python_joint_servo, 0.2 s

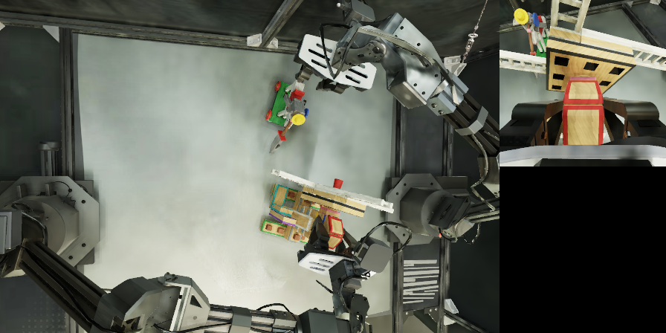R joints -38 30 -27 -1 88 71, 305 -72 148, -1 0 -100, 30 95 0, 38. L joints -16 45 -43 46 88 -87, 6 -107 159, 68 -21 -70, -30 -95 -1, 31. Camera 144 198 711, -3 -24 -97, 1 -97 24
right.servo_j([-0.671, 0.523, -0.473, -0.010, 1.530, 1.239])
right.gripper.move(0.038)
left.servo_j([-0.274, 0.784, -0.757, 0.807, 1.544, -1.511])
left.gripper.move(0.031)

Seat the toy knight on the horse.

right.gripper.move(0.039)
left.servo_j([-0.269, 0.782, -0.754, 0.801, 1.523, -1.521])
left.gripper.move(0.000)
